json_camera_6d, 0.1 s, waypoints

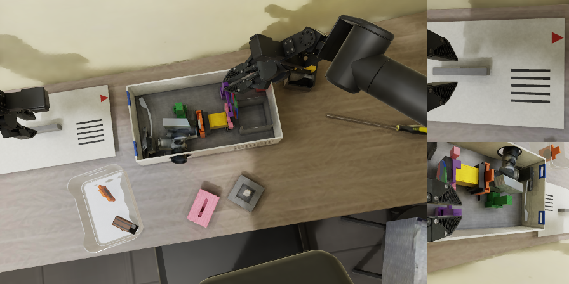R 41 -149 924, -70 25 67, -18 -97 17, 16. L -457 -42 921, 2 16 99, 16 97 -16, 32. Camera 990, 0 -17 -99
{"right": {"position": [0.041, -0.149, 0.924], "rotation": [-0.695, -0.001, -0.719, -0.179, -0.968, 0.174], "gripper": 0.016}, "left": {"position": [-0.457, -0.042, 0.921], "rotation": [0.987, -0.160, 0.006, 0.159, 0.974, -0.162], "gripper": 0.032}}

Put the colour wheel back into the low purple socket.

{"right": {"position": [0.041, -0.146, 0.937], "rotation": [-0.698, -0.001, -0.716, -0.180, -0.968, 0.177], "gripper": 0.000}, "left": {"position": [-0.457, -0.042, 0.921], "rotation": [0.988, -0.154, -0.006, 0.151, 0.976, -0.157], "gripper": 0.032}}
